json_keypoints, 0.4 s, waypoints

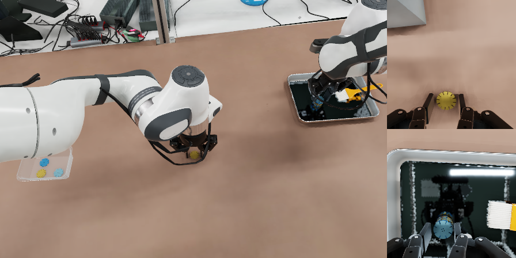R 591 -500 36, 0 3 -100, 1 -100 -3, 39. L 451 -55 11, 0 0 -100, -9 -100 0, 40. Camera 57 -42 799, 52 -2 -85, -11 -99 -4
{"right": {"points": [591.4, -503.3, 155.6, 590.6, -470.8, 36.3, 591.5, -529.8, 34.9]}, "left": {"points": [451.4, -55.3, 131.5, 448.3, -84.7, 11.4, 453.5, -25.4, 11.5]}}

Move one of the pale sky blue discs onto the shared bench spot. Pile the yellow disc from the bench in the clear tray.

{"right": {"points": [591.7, -503.3, 155.7, 591.0, -476.1, 36.4, 591.6, -524.4, 35.2]}, "left": {"points": [450.6, -55.0, 132.3, 448.8, -77.2, 12.4, 452.5, -33.7, 12.2]}}
